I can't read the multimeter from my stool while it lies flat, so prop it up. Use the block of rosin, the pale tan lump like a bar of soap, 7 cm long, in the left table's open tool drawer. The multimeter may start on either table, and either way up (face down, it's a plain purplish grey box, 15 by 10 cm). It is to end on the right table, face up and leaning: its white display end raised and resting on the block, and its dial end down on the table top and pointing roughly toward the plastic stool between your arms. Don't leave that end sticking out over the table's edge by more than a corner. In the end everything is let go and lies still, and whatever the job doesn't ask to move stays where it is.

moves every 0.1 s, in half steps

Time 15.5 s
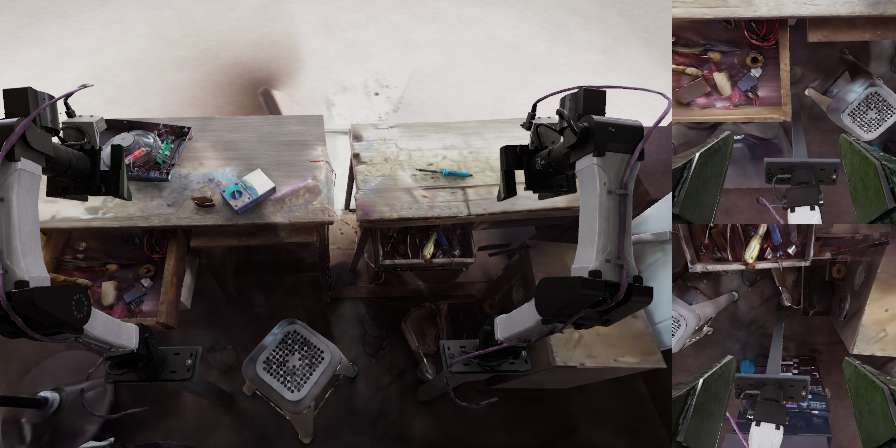C558 R605654366498591542600500505087 L386652364500588547600501499087

R480504500508492501500 L485526493
R461506501516486501500 L470550487502496500500
R445506498524480502500 L461570481
R451488501526482503500 L470538488512498500500
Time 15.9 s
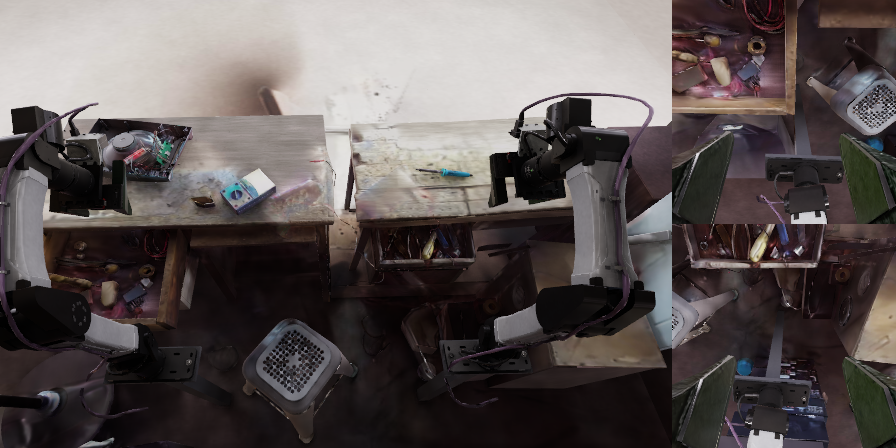C558 R601658366496590543599500510087 L382661361499591542600501502087

R452482506530482503500 L472528497518502501500
R447486511532480506500 L471534501520502502500
R433496508531476508500 L463554493516500501500
R446490509527482507500 L472538499514502500500
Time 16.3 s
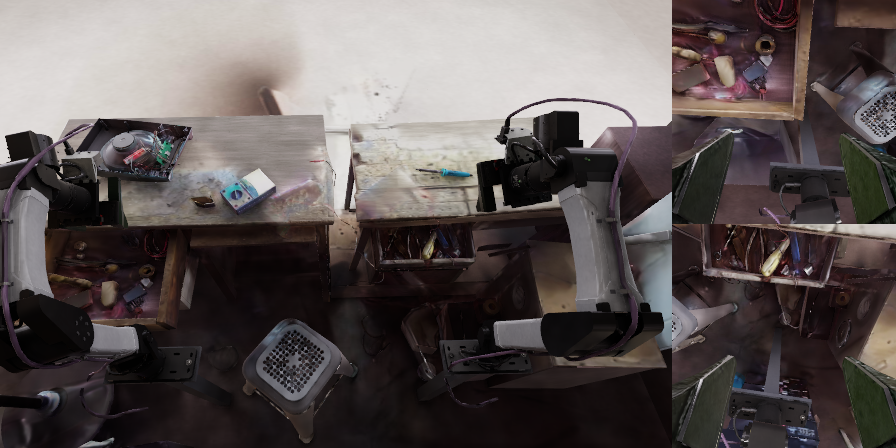C558 R593659365490585552598498522087 L376672358496590544600501506087

R445482513529482507500 L471534503516504501469
R443484514531480510500 L469538503518504501469
R433490508533478510500 L465554494516502501480
R448486507527484509500 L474536497514504500500
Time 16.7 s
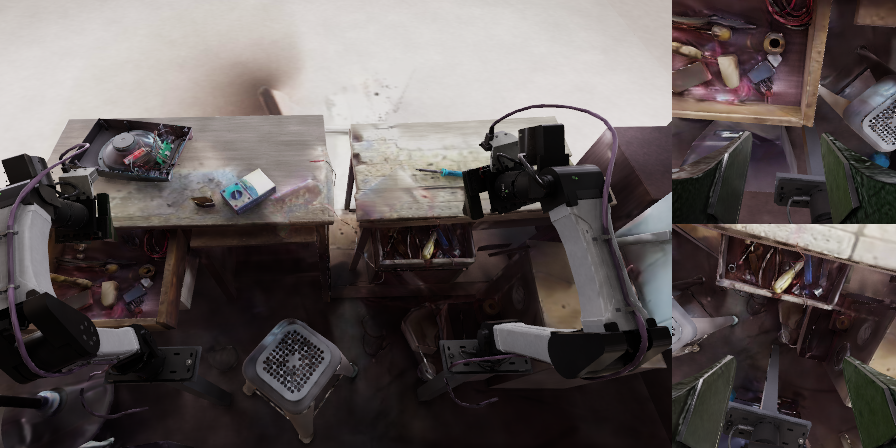C558 R586661366483579559595496532087 L370682355496589545600501508057

R445480511531484510500 L473534503516504501500
R443480514533482510500 L467538504518504503500
R435488511533478510500 L462556495516502501500
R452482510529484509500 L472538499514504502500
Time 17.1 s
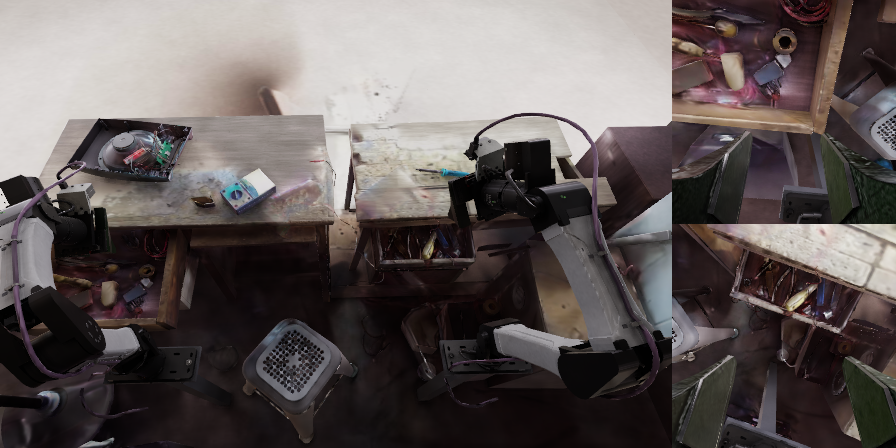C558 R577663366475572564591494542087 L365692352495589546599500511057

R451476514531486510478 L471536503516504503500
R445478515533484510478 L467540504518504503500
R435482511535480510486 L460556497516502503500
R453478512529486509500 L469540501514504502500
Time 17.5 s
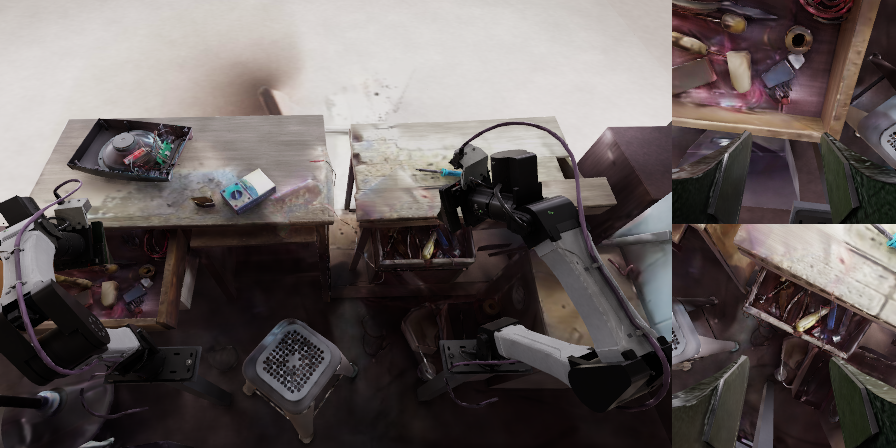C558 R569665366465565567585492551065 L359701349493588548599500513057

R455472514531488510500 L468540507516504503500
R451472516535486508500 L464548506516504503500
R441478512537480509500 L460568497512502500500
R457474513533486508500 L469552501510504500500
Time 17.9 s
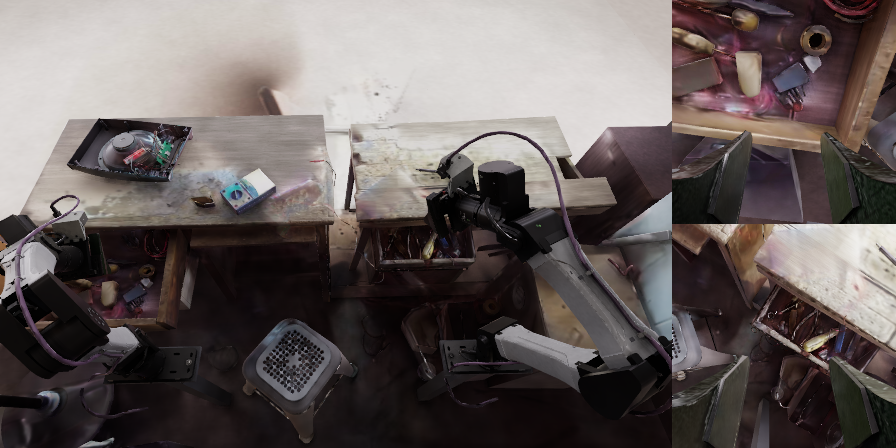C558 R562666366458559569581490558065 L355709348492586550599501515057

R456468517535488508500 L467548504512504502500
R451466516537484507500 L462550506514504502500
R441472512539480507500 L458566497512502502500
R457468513535486506500 L470552499510504500500
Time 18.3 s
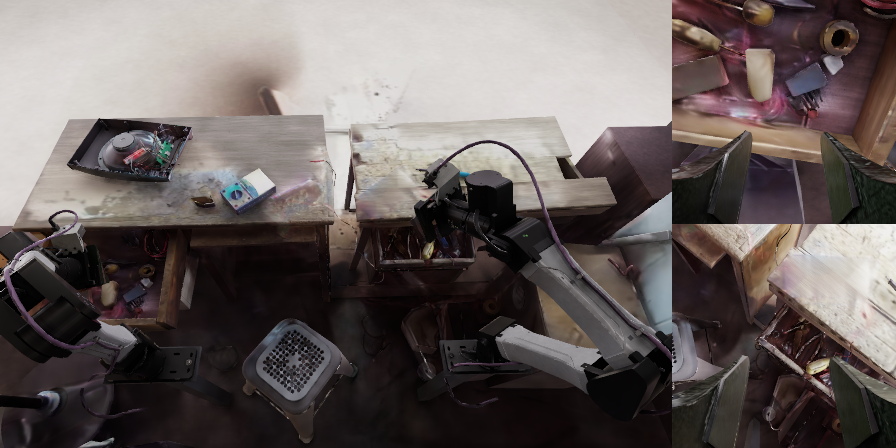C558 R553668366450551570574484565065 L348720345491586550598500518057

R457466515535486508500 L467548502512504502500
R451462516539484511500 L460550505515504505500
R441466512541480511500 L456566496514502502500
R454464510535484510500 L470552497512502500500
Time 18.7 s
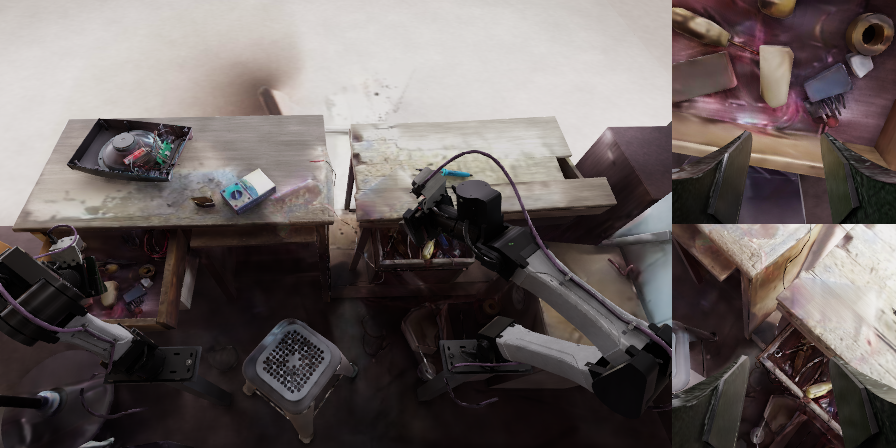C558 R547670366443544570569479569065 L343728343490585552598500519057

R441460510541480511500 L480522509512506502500
R425462511547474512500 L491498517511508504500
R435470509539478511500 L497494516510506502500
R429472510541474511500 L502498511508506499500
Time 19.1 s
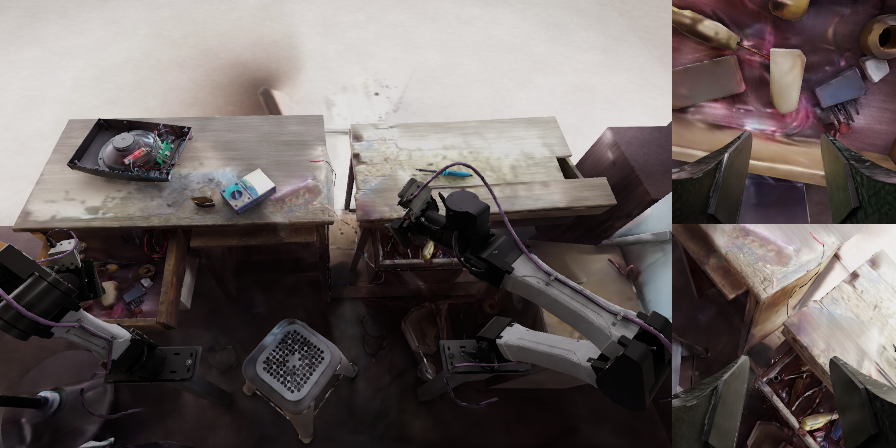C558 R538671367434533568561470573065 L340732343488584553598501519057

R419464510547472512500 L505498509507504497500
R428464504540474513500 L506498509507504497500
R421466500542468514500 L507500507507504497500
R414460501546466516500 L507500507507504497500
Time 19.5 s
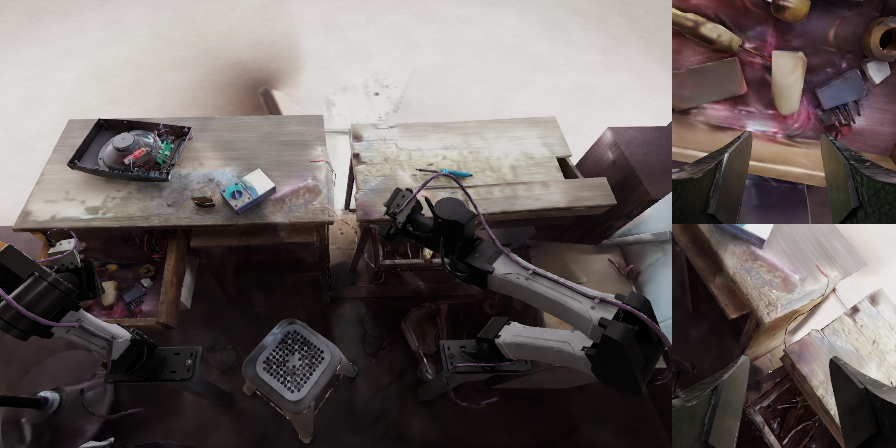C558 R528672368426522564553460575065 L340731343488583554598502519057

R427460499540470515500 L509500508507504497500
R420466494540466513500 L509500506505504495500
R414460491546464516500 L511500506505504495500
R426460491540470515500 L511500506505504495500
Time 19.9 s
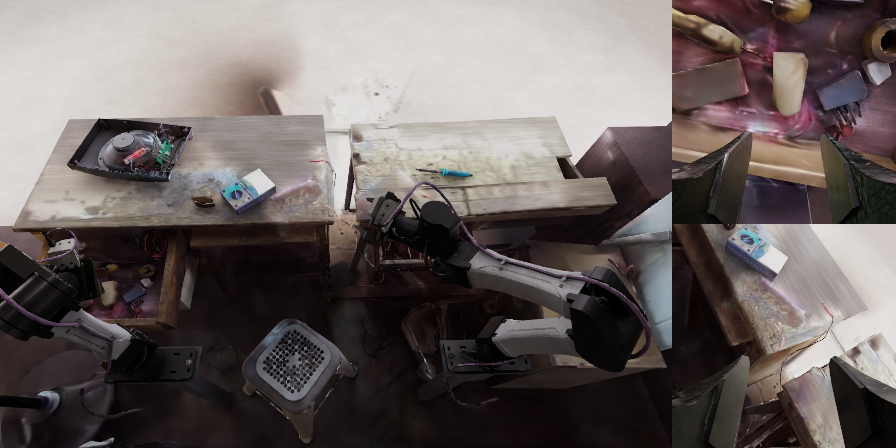C558 R517674369418513555543451576065 L340731343487583554598502519057

R421468486542466514500 L511500506505504495500
R417462487546464516500 L511500506505504495500
R431462488540468515500 L511500506505504495500
R429462485540468515500 L509500504505504497500
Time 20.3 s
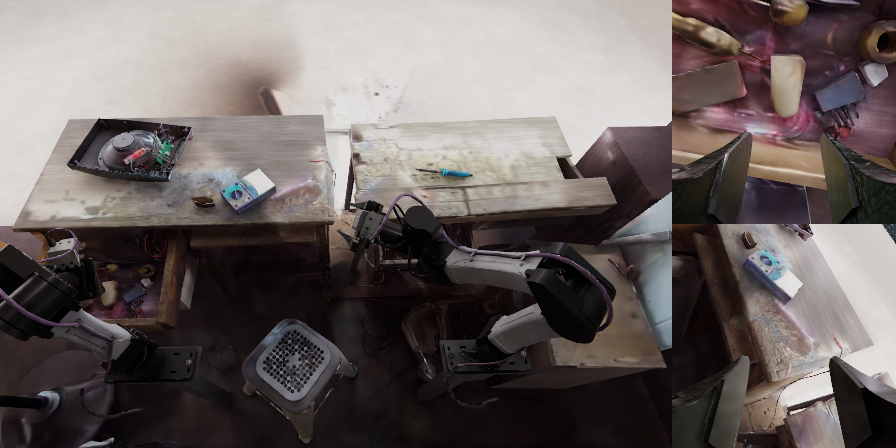C558 R508678369411507545533442575065 L340731344489583555598501518057

R431444486542468518500 L508502501
R425444487542468518500 L506502499
R441444490534474516500 L504502499
R449440489533478518500
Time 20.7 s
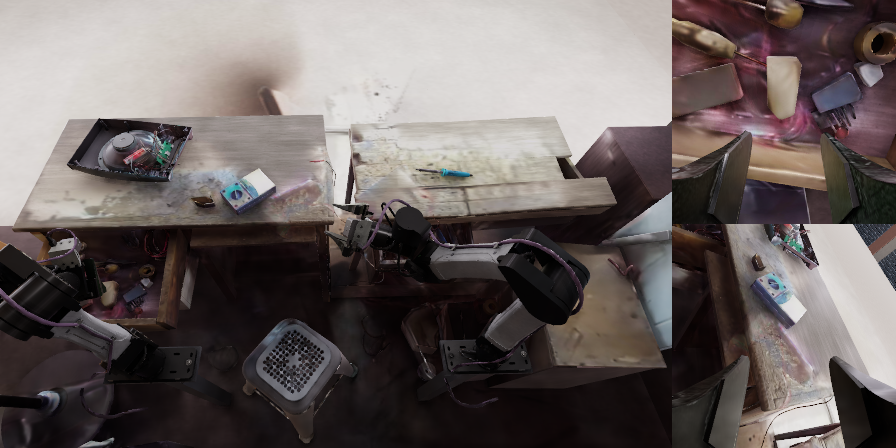C558 R500678369406501535526435571065 L341731344490582556598501517057

R453442488531480518500
R453448490528480515500
R457456490524482512500
R461456491524482512500
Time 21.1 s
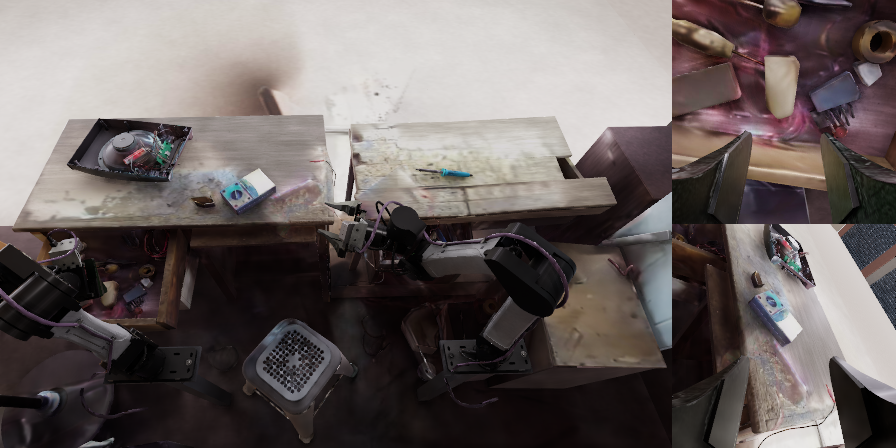C558 R496677369405496529524431568065 L341731344490582556599500517057

R463458489522484512500
R463462489521484510500
R465462490521484510500
R469462490518486511500
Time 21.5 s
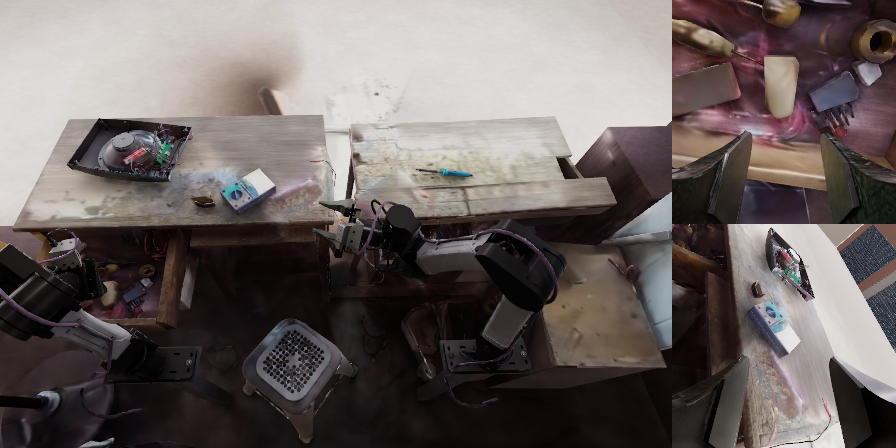C558 R492676369403494524521427565065 L341731344490582556599500517057

R475464490514490511500
R481466491513492508500
R483464491513492508500
R485466493511494508500
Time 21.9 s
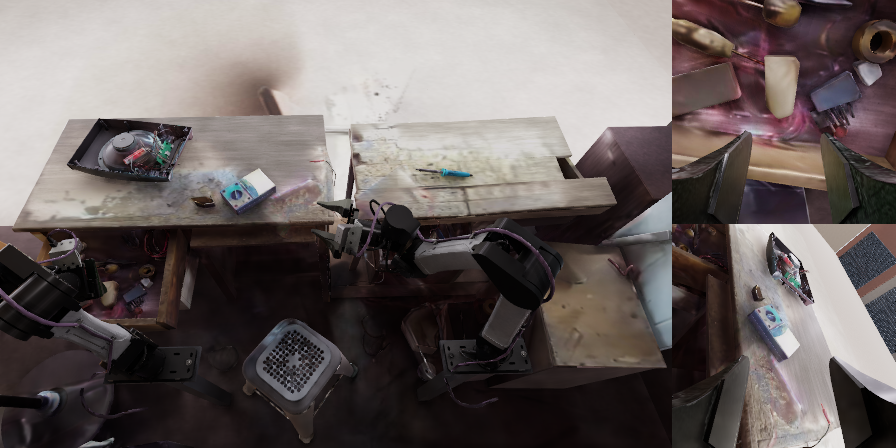C558 R492677368403493523520426565065 L341731344490582556599500517057

R485466493510494510500
R485466493510494510500
R485466493510494510500
R485468493509494508500
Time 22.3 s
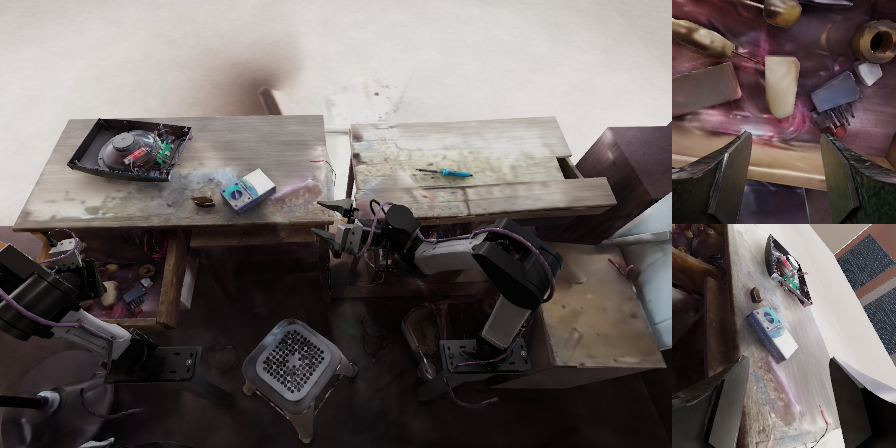C558 R492676368403492522521426564065 L341731344490582556599500517057

R485470493509494508500
R485470495509494508500
R485470493509494508500
R485470493509494508500
R485470493509494508500
R485470493509494508500
R485470495509494508500
R487474496509494508500
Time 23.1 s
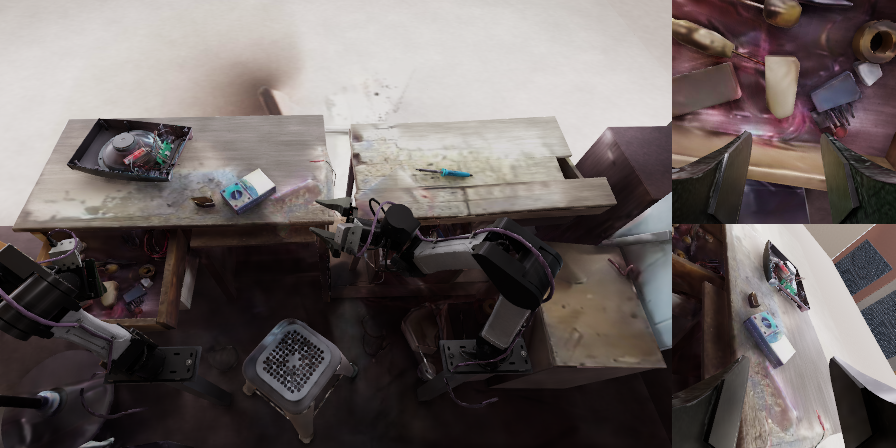C558 R491674368403490521521425563065 L341731344490582556599500517057

R491484496505496505500
R494492497
R494494497
R494492497
R494494497
R496494499
R496492499
R496494499
R496494499
R496494499 L497530504
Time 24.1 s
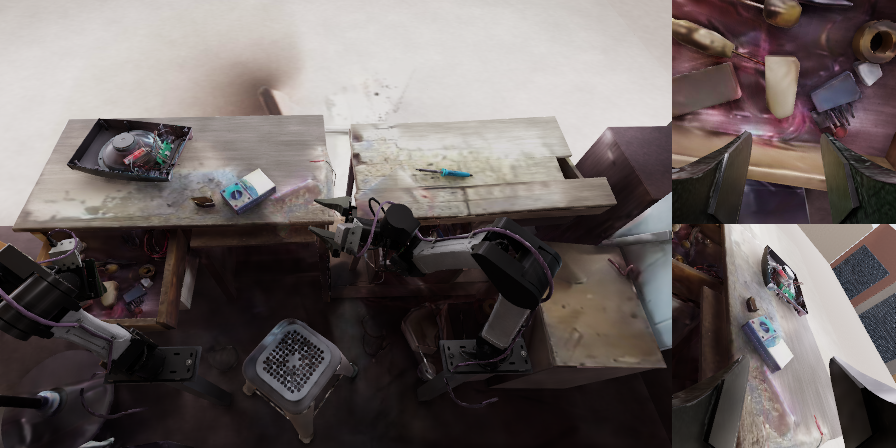C558 R490673368403489520521425562065 L341731344490582556599501517057

R496494499 L494558509500502500500
R496494499 L494582511498504498500
R496494499 L494592513
R496494499 L489588516502506502500
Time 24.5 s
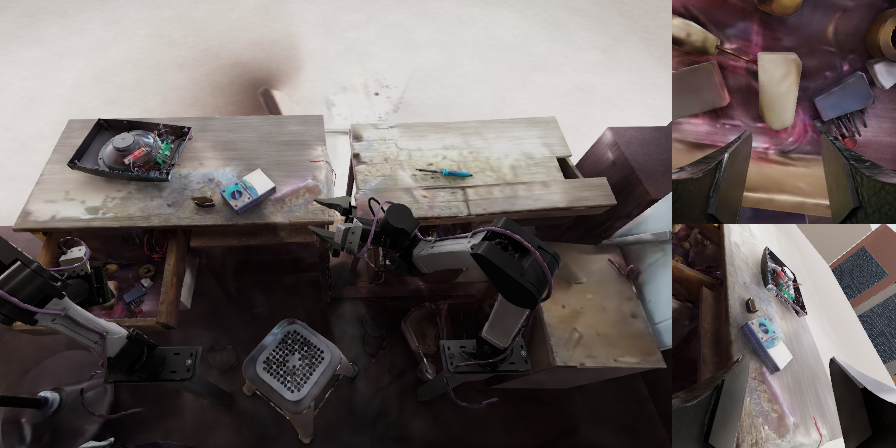C558 R490673368403489520521425562065 L341742344493583555599498517057

R498496500 L487562518505506507500
L489556516505504507500
L491552517505504507500
L494552513503504505500
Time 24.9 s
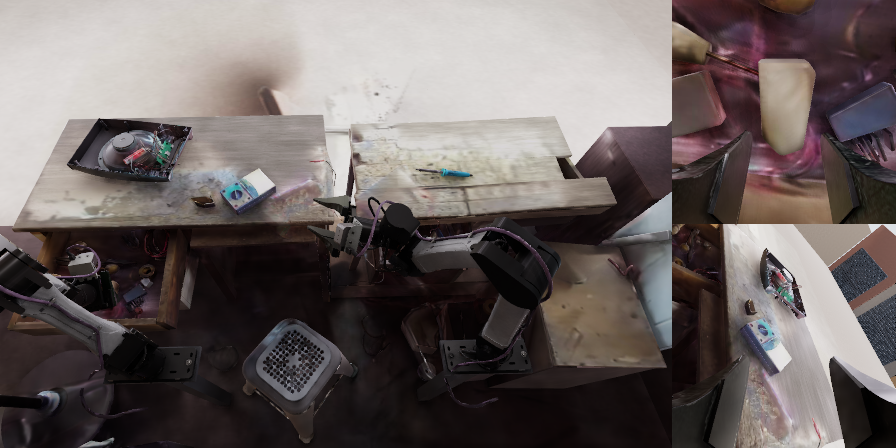C558 R490672367403488519522424562065 L340753345492583555599499516057

L501548508
L499528508
L501516508
L503512505
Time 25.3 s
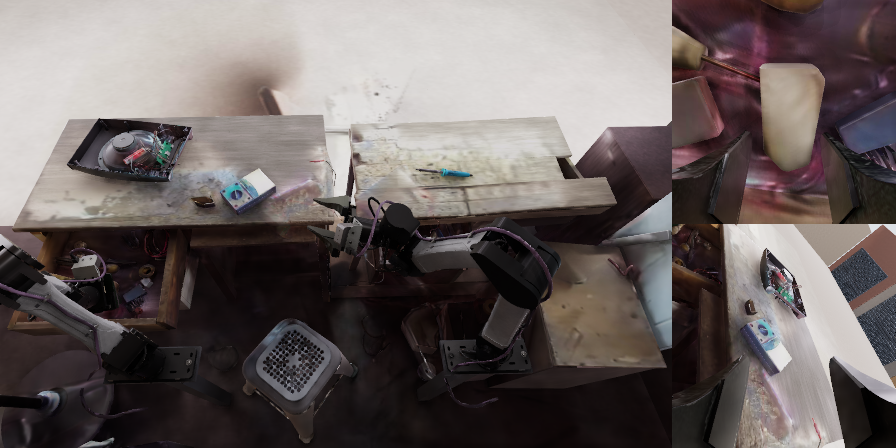C558 R490672367403488519521424562065 L339756345490582557599501516056

L508512503
L512514502499502496460
L512514500499502496460
L512514500499502496460
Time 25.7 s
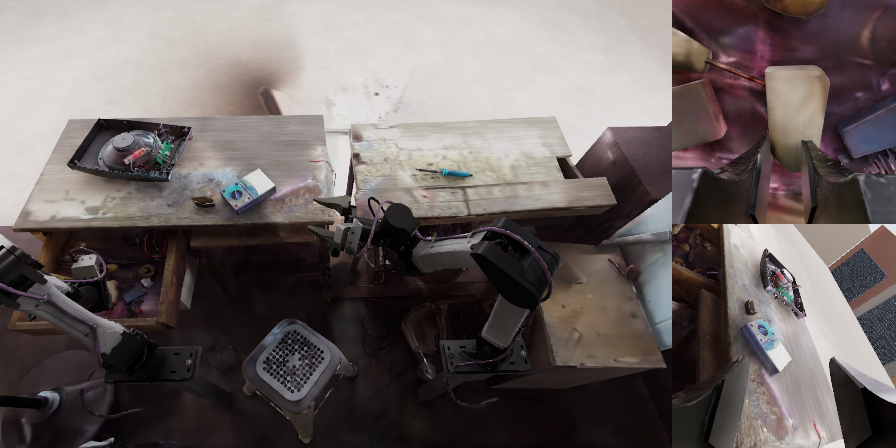C558 R490672367403488519522424562065 L338756346489581557599502516022

L514514500497502495479
L514514500497502495479
L514514500497502495479
L513514498
L513514498
L513474498
L513434498
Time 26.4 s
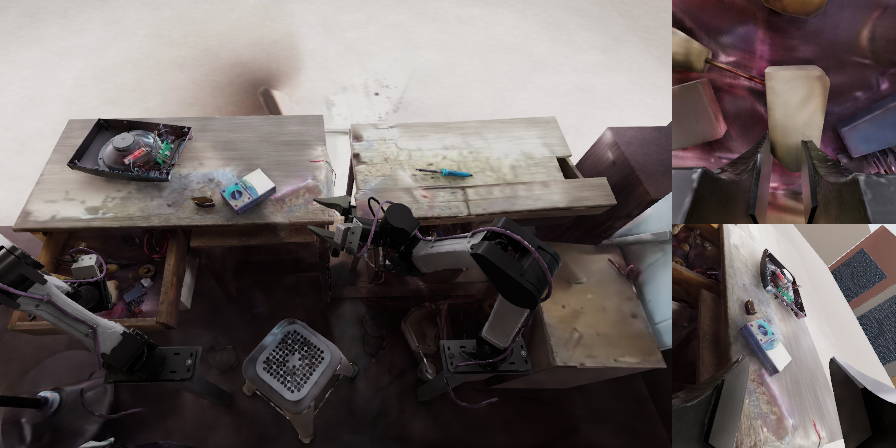C558 R490672367403488519522424562065 L338755346490582557599501516022

L513396498
L510376500
L517380497495502491490
L519386493492502488490
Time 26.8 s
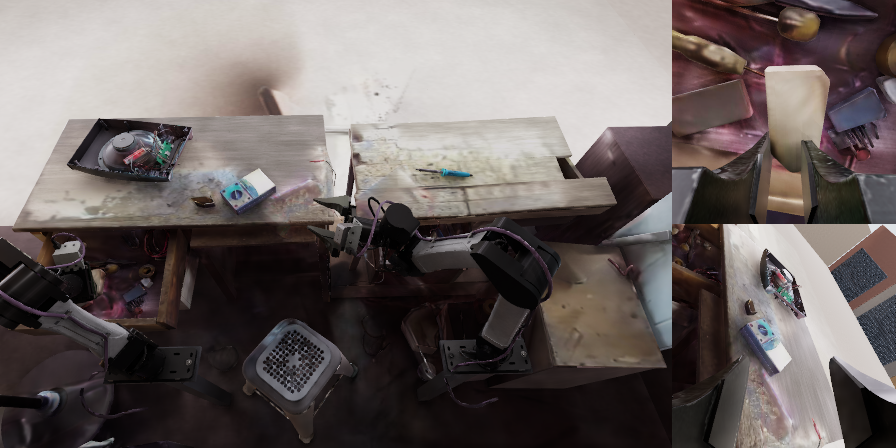C558 R490672367403488519522424562065 L337735347487580559599505516022

L521424494492502486490
L523460494492502486490
L524492492492502486490
L519500495494502489490
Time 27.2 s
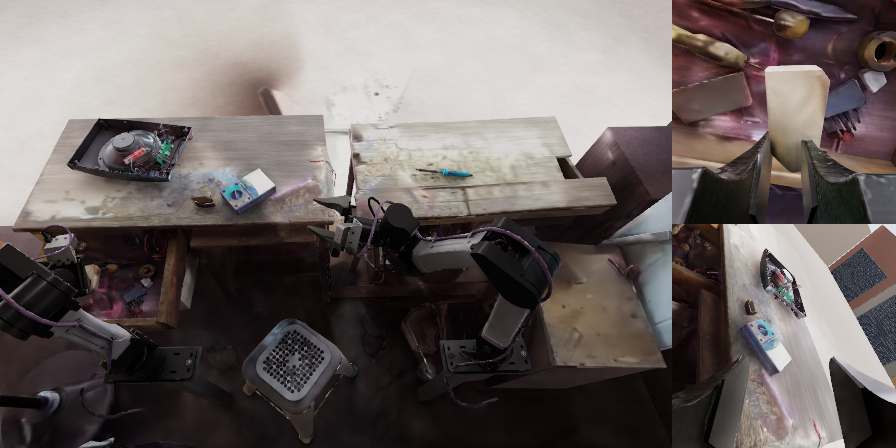C558 R490672367403488519522424562065 L338729346489581557599502516022

L510494502497502495490
L505492505
L503492507
L503492505
L503492505
L501492504
L501492504
L503492505
L503492505
L503492505
L501492504
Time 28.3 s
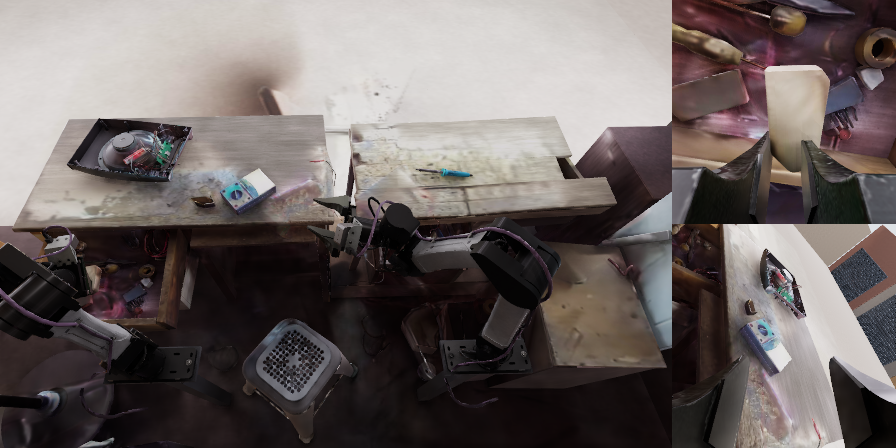C558 R490672367403488519522424562065 L339729345490582557599501516022

L503492505
L499492504
L499490506
L497490506
L497490506
L497490506
L497490508
L497490508
L497490508
L497490508
L525478510495502491490
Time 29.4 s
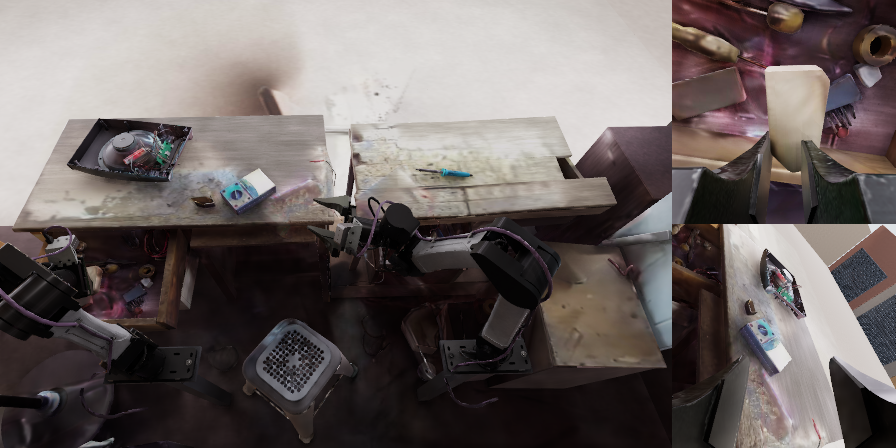C558 R490672367403488519522424562065 L340729345492583556599500516022

L550464513489502482490
L573456515486500475490
L584454507481496470490
L590460498477494468490
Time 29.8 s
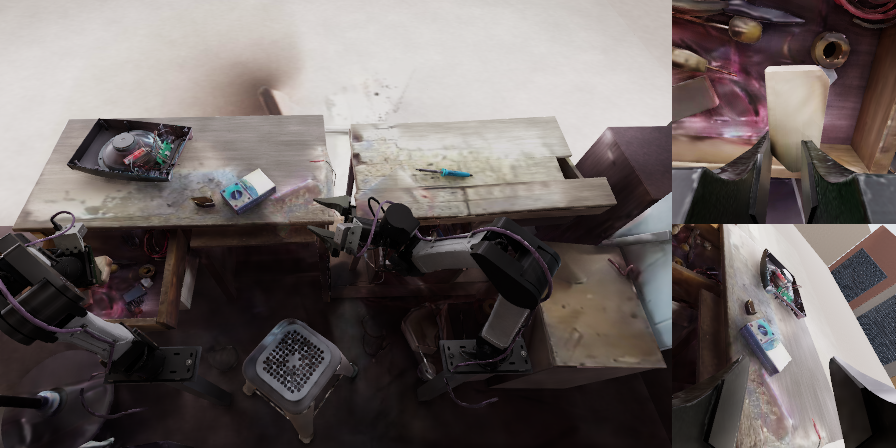C558 R490672367403488519522424562065 L350722350502585553599491511022

L591466492474492465490
L591464490472490465490
L591462490471490466490
L592460488471490466490
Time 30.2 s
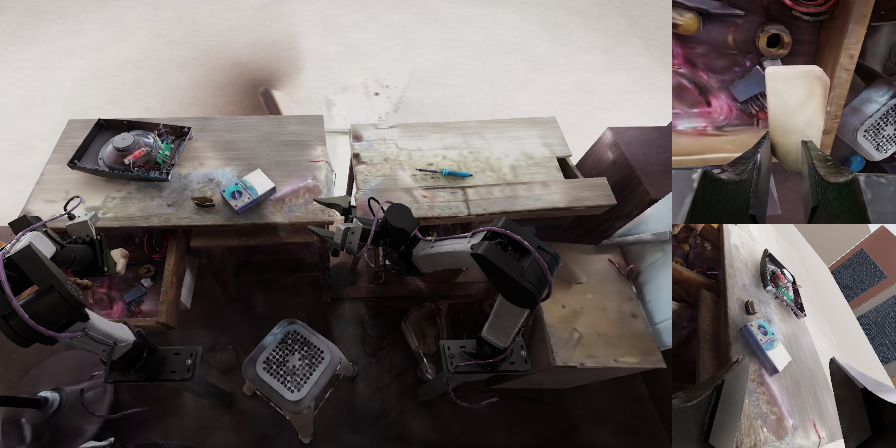C558 R490672367403488519522424562065 L362716352516588546597476511022

L592460488471492468490
L592458488469492466490
L593458490471492466490
L595456490472492465490
